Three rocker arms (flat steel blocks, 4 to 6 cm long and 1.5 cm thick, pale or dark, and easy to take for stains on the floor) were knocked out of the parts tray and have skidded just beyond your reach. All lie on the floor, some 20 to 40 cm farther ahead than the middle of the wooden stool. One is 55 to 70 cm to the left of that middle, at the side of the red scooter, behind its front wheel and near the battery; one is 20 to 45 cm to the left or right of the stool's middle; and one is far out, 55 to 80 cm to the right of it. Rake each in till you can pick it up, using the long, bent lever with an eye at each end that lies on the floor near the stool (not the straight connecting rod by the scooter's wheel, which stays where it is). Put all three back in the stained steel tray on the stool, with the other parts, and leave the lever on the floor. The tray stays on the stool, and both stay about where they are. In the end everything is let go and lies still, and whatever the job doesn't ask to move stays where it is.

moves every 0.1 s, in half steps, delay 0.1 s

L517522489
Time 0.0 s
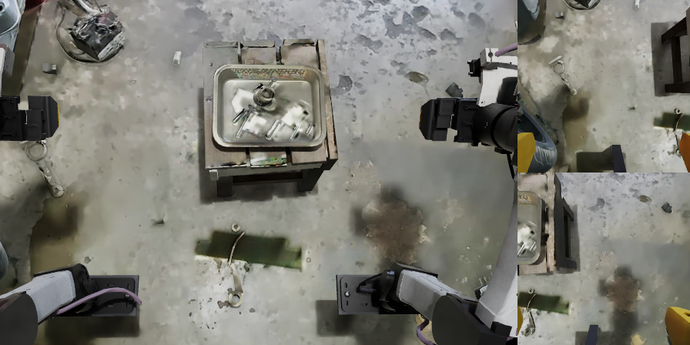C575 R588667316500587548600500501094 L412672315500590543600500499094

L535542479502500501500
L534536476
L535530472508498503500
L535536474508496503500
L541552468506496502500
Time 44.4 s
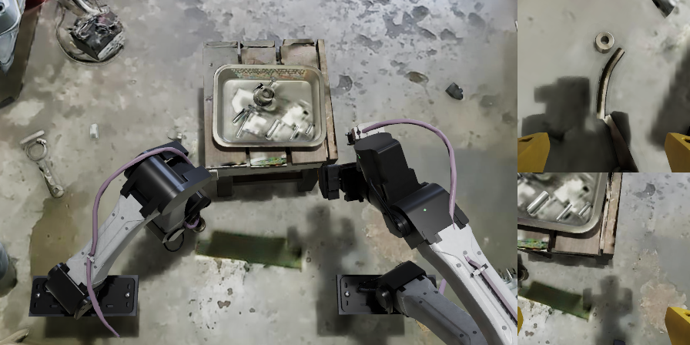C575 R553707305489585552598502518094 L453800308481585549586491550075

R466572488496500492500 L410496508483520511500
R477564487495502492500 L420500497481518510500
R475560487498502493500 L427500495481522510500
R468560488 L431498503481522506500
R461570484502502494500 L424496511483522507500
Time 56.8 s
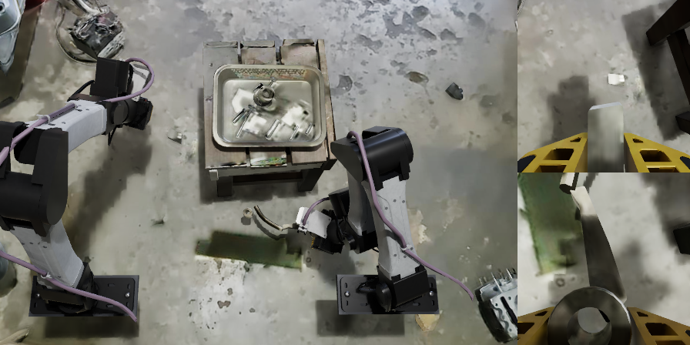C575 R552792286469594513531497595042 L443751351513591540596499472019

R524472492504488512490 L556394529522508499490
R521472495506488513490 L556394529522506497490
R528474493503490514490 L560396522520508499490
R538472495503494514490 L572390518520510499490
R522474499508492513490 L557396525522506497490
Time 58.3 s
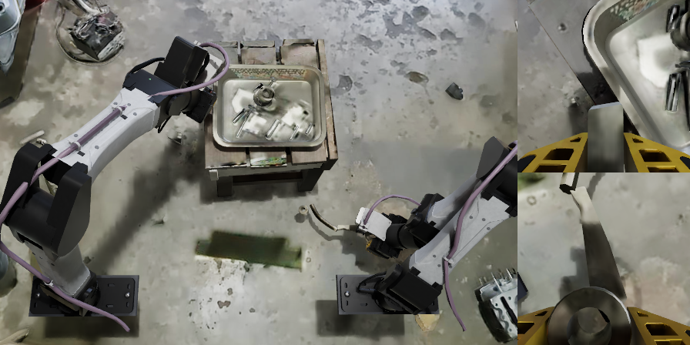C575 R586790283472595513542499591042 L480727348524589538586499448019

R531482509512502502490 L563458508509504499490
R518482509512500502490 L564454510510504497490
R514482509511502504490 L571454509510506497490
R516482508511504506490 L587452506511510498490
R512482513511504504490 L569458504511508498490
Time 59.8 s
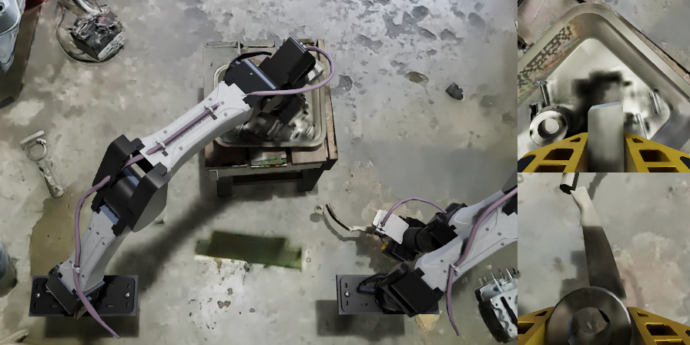C575 R596790282473595516545498589042 L528723346534589531570499428019

R495482513509502503490 L549534511505504498490
R494486511509502505490 L533528514
R501490504507506509490 L524504511506502496490
R511494500505512508490 L522476510508502495490
R540496502505520508490 L524458511510502491490
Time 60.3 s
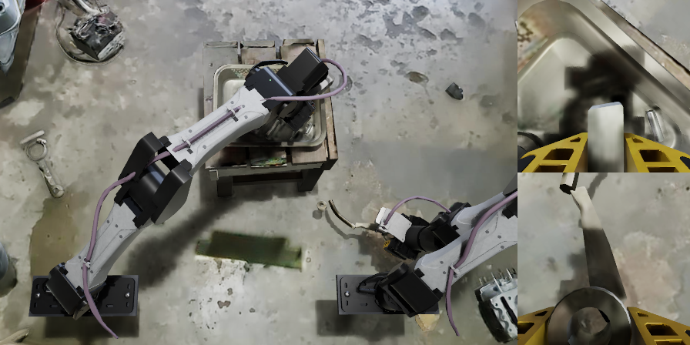C575 R597789283473594519547496588042 L533734346532591528568499427019

R566496507510526508490 L520458509510502491490
R579504516509534510490 L517468506508502495490
R578514520508538513490 L515470505508502495490
R569516531509542516490 L515470505508502495490
R559518536508546518490 L515470505508502495490
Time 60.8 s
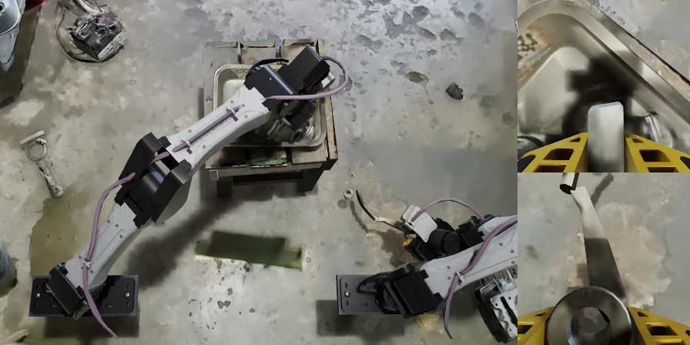C575 R613789284474593527564496576042 L534733347533590529568499427019

R537512533508538518490 L515470505508502495490
R534512542509538516490 L515470505508502495490
R535512549511540517490 L513470505508502495490
R535512551510538514490 L512472502506502496490
R540512561512540513490 L508476501
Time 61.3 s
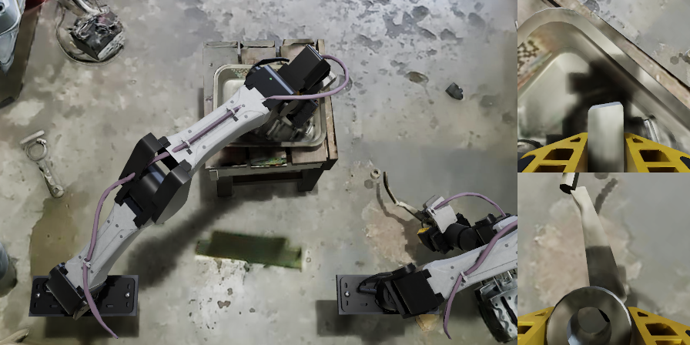C575 R623791291476591535579496562042 L534732347534589530568499427019

R541514568514542516490 L508478501
R531514562512536515490 L503486497
R529514568514538516490 L501490496
R531514573514540516490 L501494496
R528514570513538517490 L501492496
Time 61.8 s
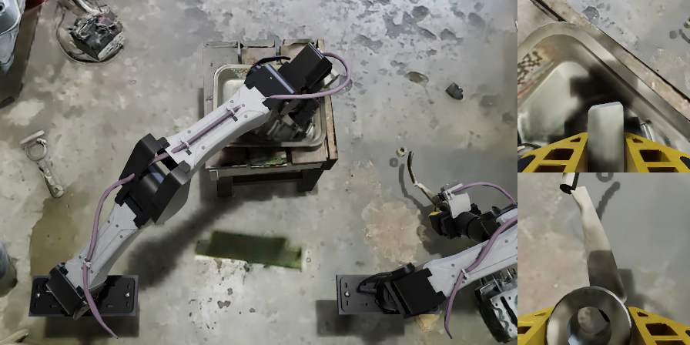C575 R635793302485588546591494540042 L536730348536588531568499427019

R529512572514540516490 L501492496
R532514577514542516490 L501492496
R527516572514538516490 L501494496
R531516573512538515490 L499494496
R535518574512542513490 L499494496
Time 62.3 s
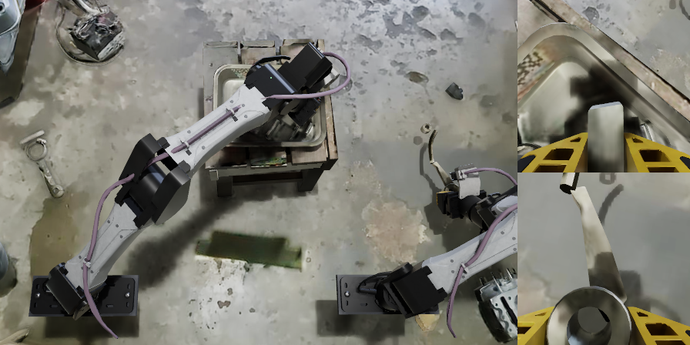C575 R643795315494584554598495519042 L536729348536588531568499427019

R536518570511538510490 L501494496
R538518571511540510490 L501496496
R542520573512542509490 L501494496
R543520571511540506490 L501494496
R544520573510540508490 L501494496
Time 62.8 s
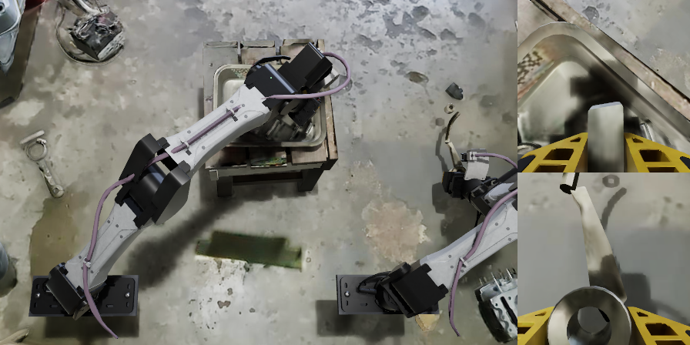C575 R651797329505579561600496497042 L536729348536588531568499427019

R547522576511540506490 L501494496
R549520575511540504490 L501494496
R551522578511540504490 L501494496
R553522577510538502490 L501494496
R552522574510536502490 L501494496
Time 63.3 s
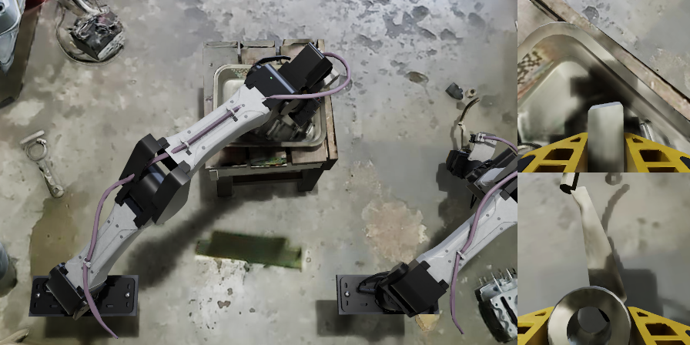C575 R659801343516576563597499476042 L536729348536588531568499427019

R540516553506528500490 L501494496
R536516543506522500490 L501494496
R533520538507516498490 L501494498
R531522537508512496490 L501494498
R525520532505510498490 L501494496
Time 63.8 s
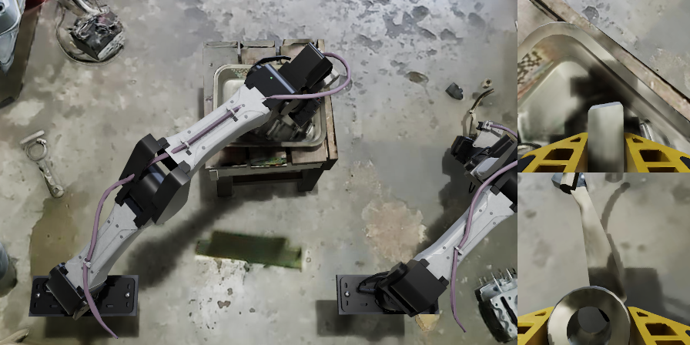C575 R666804353524573564593501464042 L536729348536588531568499426019

R521516531505508498490 L501496498
R519510530506506496490 L501496498
R520506528506506496490 L499496497
R517506523504506495490 L501496496
R512506515513506492490 L499498497
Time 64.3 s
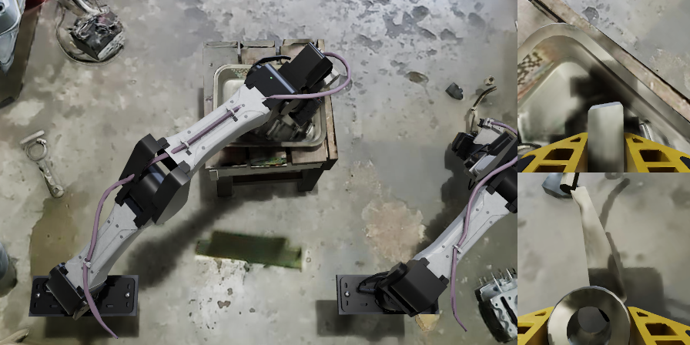C575 R668807356525572565593502463042 L536729348536588531568499426019

R506506506521504488490 L499496496
R500510500520504490490 L499496496
R489520490511502500490 L499498496
R487524489504502506490 L499496496
R489518494 L499496496
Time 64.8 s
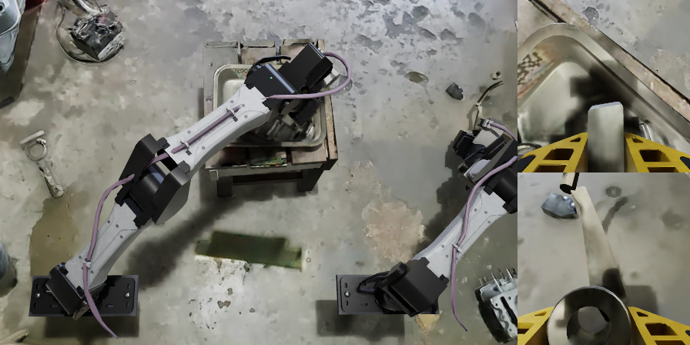C575 R669806358530564571593499462042 L536729348536588531568499426019

R494510498 L499496496
R496508499 L499496496
R496508499 L499496496
R496508499 L499496496
R496508499 L499496497
R496510499 L499498497
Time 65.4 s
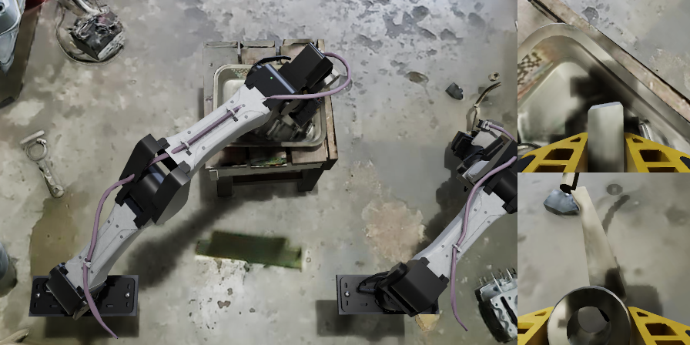C575 R669807358529564571593500462042 L536729348536588531568499426019

R495510496 L500496500
R498506499
hold
L500496500
L500496500
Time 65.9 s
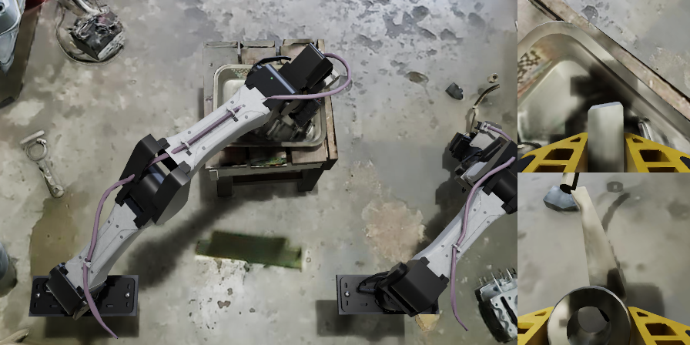C575 R668808357529564571592501461042 L536729348535588531567499426019

L500496500
L500496500
L500496500
L500496500
R504498501 L500496500
R504496501 L500496500
R503496503 L500496500
R503506514490498498490 L487522506502498501490
R504516525480498501490 L474550512
R513512524482498498490 L468554507499496504490
R516512531478498496490 L471546502
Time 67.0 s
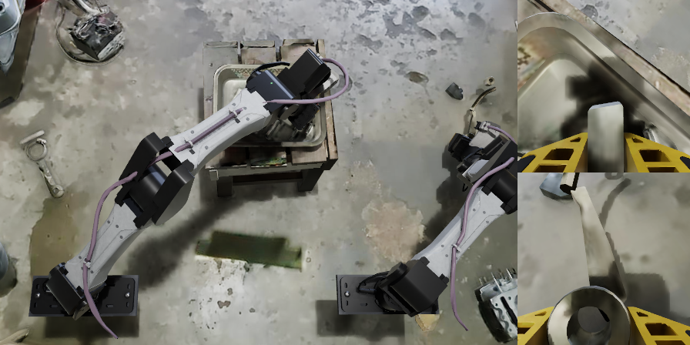C575 R668811357526568568592503461042 L536734348536588531567499426019

R518520532473496499490 L483534511500496500490
R523528532471498498490 L483530511
R523532532472498496490 L483530511
R519534524481498493490 L482528508
R517532519491498490490 L478524507
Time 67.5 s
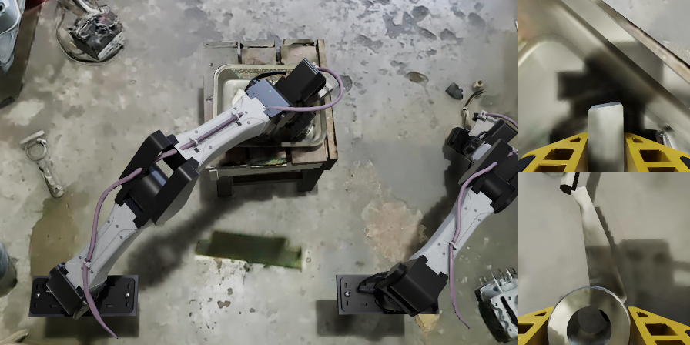C575 R669819363519582554593503462042 L535742347535588531567499426019

R511528510495498492490 L480520508497496501514
R509524505495498492490 L482518508497496501508
R506518502492498493490 L482516508497496501506
R499520496489498494490 L482514508
R486524491486500497490 L482514508
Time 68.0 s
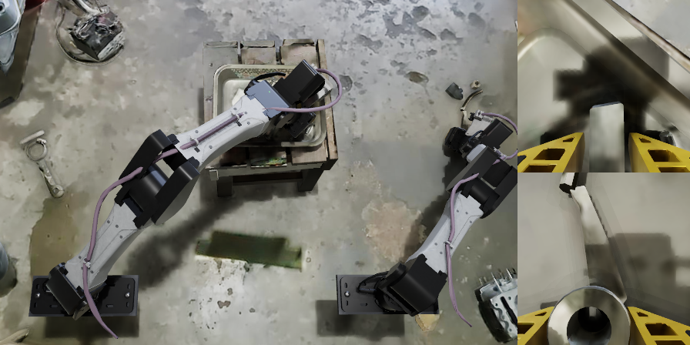C575 R671824364521582554593501462042 L534743347535589531567499426028

R472532488485502501490 L482514508
R465508502488494498490 L486496510
R460484517492484497490 L491478514500496500500
R450486508492478497490 L493446514503496497500
R446486504494472498490 L500416517510498491500
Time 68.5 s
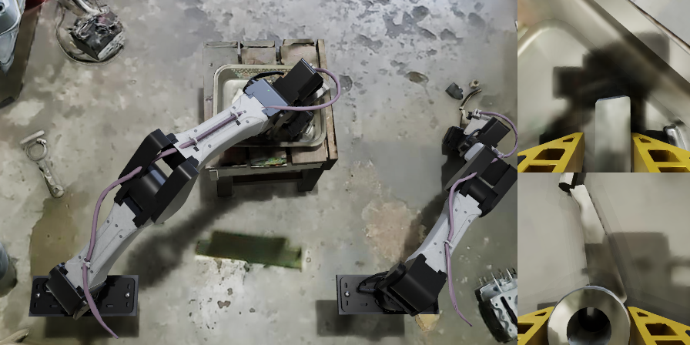C575 R669825365521582553593499463042 L533743347534589530567499426028

R446486502494468498490 L499400515510498489500
R435488498494466498490 L496376511510498489500
R424488492496466499490 L497358509510498489500
R425488494496470501490 L498366512511498487500
R421490490496472501490 L481376510510496489500
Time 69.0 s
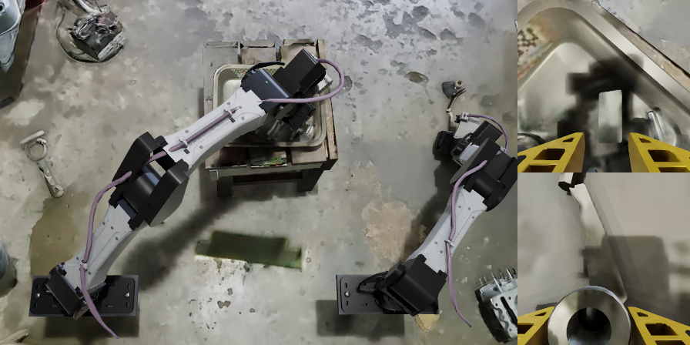C575 R660825362516583554597498475042 L533731347534589530567499426028

R415490488496472501490 L462388505506496494500
R423490489496476501490 L459404507504496495500
R424490487496476501490 L447430513505494493509
R426490486497478501490 L432454512505492493509
R425492484497478501490 L417476506501490496505
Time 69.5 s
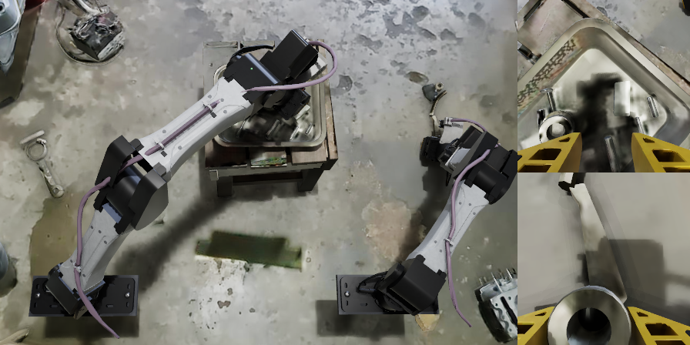C575 R649825358511583555599497485042 L526718347535588533570500428034

R424492481497480503490 L411490504498490499507
R423492478495480502490 L411498504498490499507
R423492478495480502490 L412498502498490499500
R425492477495478502490 L412496502498490499508
R426492475496478501490 L413494505499490497508
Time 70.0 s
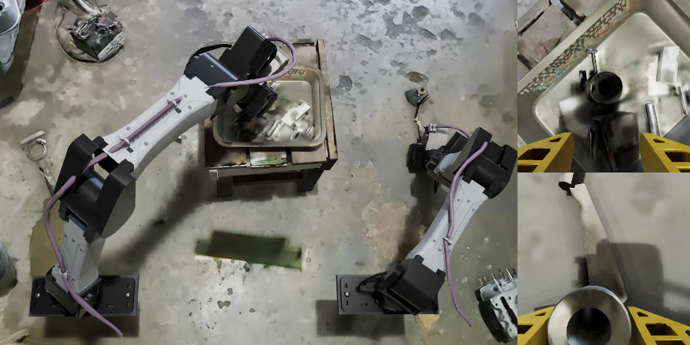C575 R638825354507583556600497491042 L507719348530589534575500434044

R427492474496478501490 L413496505501492498500
R427494472496480501490 L413498505501492498508
R426494469495480502490 L414502503498492499508
R429494468495480502490 L416502502498490499500
R427494465495478502490 L418508504498490499507
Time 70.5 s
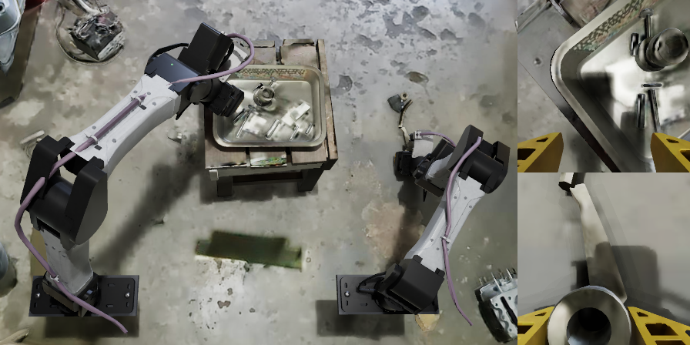C575 R627825348503583556600497499042 L489722350526590535580500441057

R429494466496478501490 L418512504499490497507
R430494464496478501490 L418516502499490497500
R431496462495478502490 L423528502498490499507
R433498461495478502490 L431536503497490501507
R432500458495478502490 L435544502496490501500
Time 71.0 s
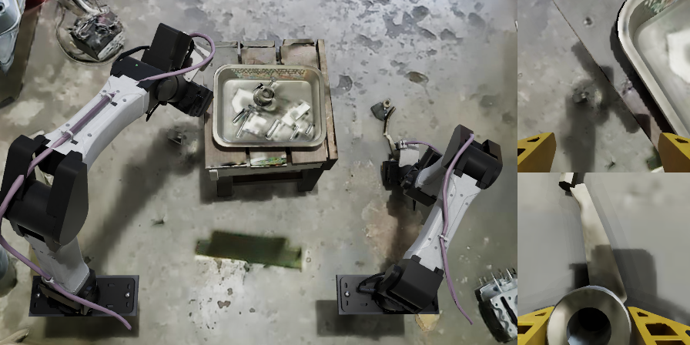C575 R617825342499583556600497507042 L472728352522591535586500448068

R445500465495482502490 L451532499496492501500
R452496468495484502490 L456544497493490502500
R456492469496486501490 L458562498491488501500
R457488467496484501490 L451582495486484503500
R464488476496486501490 L454582492483484505500
